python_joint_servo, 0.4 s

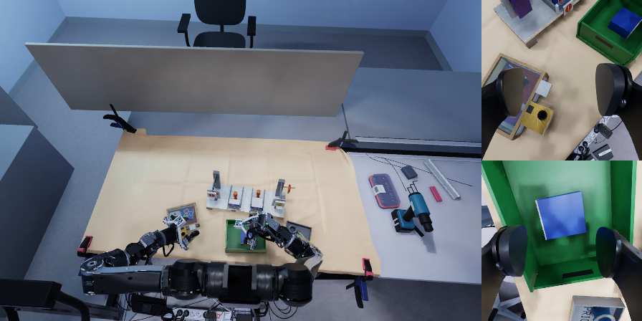R joints 31 21 -52 108 44 22 -88, 252 -26 80, 8 31 -95, 99 -16 3, 65. L joints -23 -93 68 118 -57 -9 -8, 243 216 163, 58 -62 -53, -73 -68 0, 69. Camera -143 1 1255, 55 2 -83, 5 -100 1
right.servo_j([0.535, 0.366, -0.910, 1.880, 0.764, 0.379, -1.539])
right.gripper.move(0.065)
left.servo_j([-0.402, -1.630, 1.179, 2.057, -0.995, -0.164, -0.137])
left.gripper.move(0.069)

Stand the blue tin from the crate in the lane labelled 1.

right.servo_j([0.682, 0.368, -1.107, 1.757, 0.839, 0.471, -1.454])
right.gripper.move(0.066)
left.gripper.move(0.070)
